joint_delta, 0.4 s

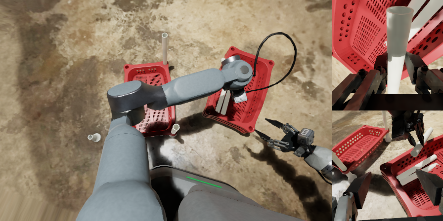R joints -102 25 31 120 41 -6 -27, 326 -150 322, 46 74 -49, 82 -57 -10, 71. L joints 17 -67 39 -85 50 -2 61, 524 -47 204, 34 -30 -89, -41 80 -43, 24. Camera 156 204 903, 22 6 -97, 26 -97 0

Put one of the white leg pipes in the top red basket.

R501500499499500500500499 L471423566587578382459476
